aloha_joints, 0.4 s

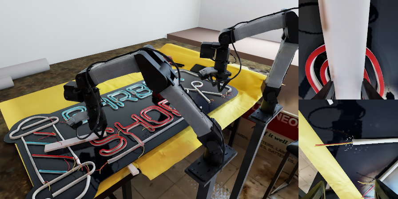R joints 30 87 64 -69 -1 -31, 213 -105 115, -3 -1 -100, 88 -48 -2, 57. L joints 32 134 111 -69 -1 -38, 373 470 43, -3 -1 -100, 94 -34 -3, 31. Camera -219 720 571, 64 -56 -52, -66 -75 0
[0.565, 2.334, 1.943, -1.212, -0.010, -0.660, 0.31, 0.518, 1.510, 1.121, -1.206, -0.009, -0.550, 0.58]

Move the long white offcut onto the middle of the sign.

[0.443, 2.087, 1.687, -1.175, -0.006, -0.796, 0.00, 0.518, 1.510, 1.121, -1.205, -0.009, -0.550, 0.59]
